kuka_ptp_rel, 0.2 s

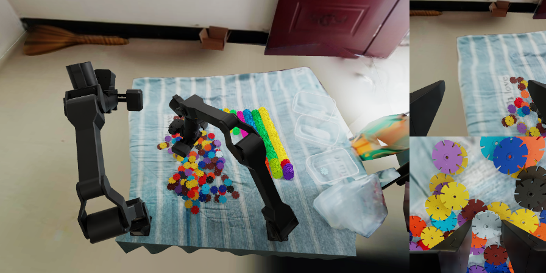R joints 42 132 106 -64 -8 -22, 314 85 25, -8 11 -99, 89 -43 -12, 27. L joints 19 68 74 -46 16 13, 333 296 300, 78 -2 -63, -2 -100 1, 86. Camera -184 8 862, 55 2 -83, 3 -100 0

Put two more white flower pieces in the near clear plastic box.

R: PTP_REL {A1 -0.03, A2 0.20, A3 0.14, A4 -0.13, A5 0.00, A6 0.05}
R: GRIP(21.5)
